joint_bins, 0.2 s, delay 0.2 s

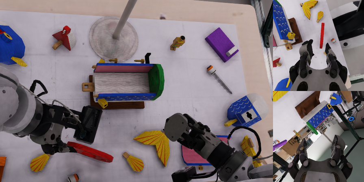R joints -29 -37 -44 -112 -164 -6 57, 272 -100 165, 73 57 -38, -22 72 66, 90. L joints 48 -38 -12 -91 84 -47 7, 241 131 112, -20 -64 -74, -95 31 -1, 39. Camera 147 199 852, 26 -28 -92, -8 -96 27

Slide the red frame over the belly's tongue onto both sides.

128 128 128 128 128 128 128 191 126 121 135 141 140 129 145 83
